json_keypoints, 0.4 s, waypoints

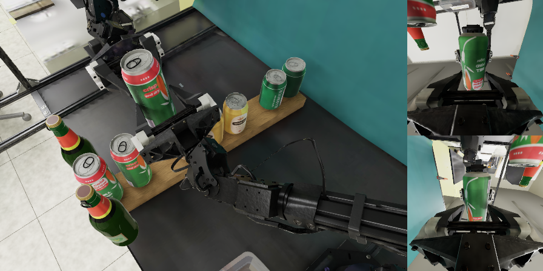R -115 14 312, 9 100 -3, -99 9 -10, 62. L -113 58 322, -7 -100 -1, 99 -7 10, 63. Camera -245 -313 699, 32 45 -83, 79 -62 -3
{"right": {"points": [-125.8, -105.6, 315.9, -74.8, 10.4, 316.2, -155.6, 17.3, 308.1]}, "left": {"points": [-104.3, 178.2, 323.0, -71.6, 55.6, 326.0, -153.5, 61.3, 317.5]}}

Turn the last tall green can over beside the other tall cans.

{"right": {"points": [-140.0, -103.7, 315.2, -94.8, 12.8, 315.0, -164.1, 18.9, 314.7]}, "left": {"points": [-116.6, 178.0, 316.9, -91.2, 55.7, 317.1, -160.6, 61.1, 316.2]}}
